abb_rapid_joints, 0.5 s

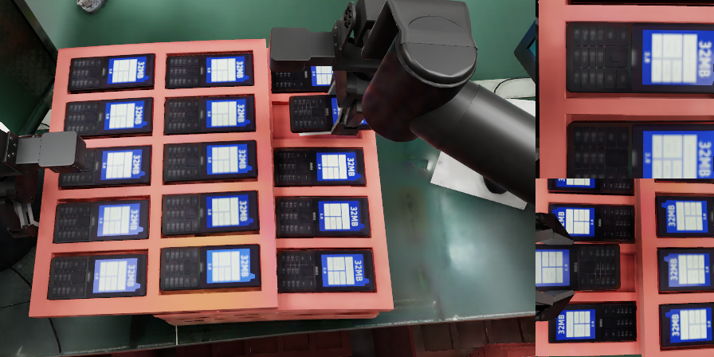R joints -55 -25 65 -87 25 56 86, 506 -104 209, 0 15 -99, 100 -4 -1, 55. L joints -54 64 -78 -94 2 23 -63, 432 336 138, -1 -17 -99, -100 4 0, 106. Camera 159 27 914, 34 -2 -94, -7 -100 0
T_ROB_R: MoveAbsJ [-55.3,-25.0,65.1,-87.0,24.6,56.1,86.5], vmax, fine, tool0;
T_ROB_R: g_MoveTo 55.0;
T_ROB_L: MoveAbsJ [-54.1,63.5,-77.5,-93.8,1.8,23.1,-62.7], vmax, fine, tool0;
T_ROB_L: g_MoveTo 106.0;

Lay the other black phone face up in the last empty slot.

T_ROB_R: MoveAbsJ [-56.3,-22.2,67.8,-83.5,22.9,56.5,83.2], vmax, fine, tool0;
T_ROB_R: g_MoveTo 43.7;
T_ROB_L: g_MoveTo 106.6;
